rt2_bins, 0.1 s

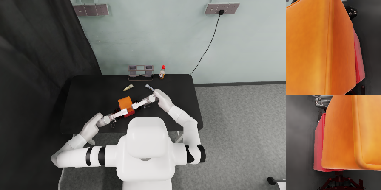R 459 76 27, 4 68 -73, 83 39 40, 0. L 407 187 26, 56 -40 -73, -82 -40 -42, 0. Camera -111 23 1227, 50 -2 -87, -3 -100 1

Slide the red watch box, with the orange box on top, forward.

0 127 130 127 127 129 130 255 126 130 128 128 129 130 255
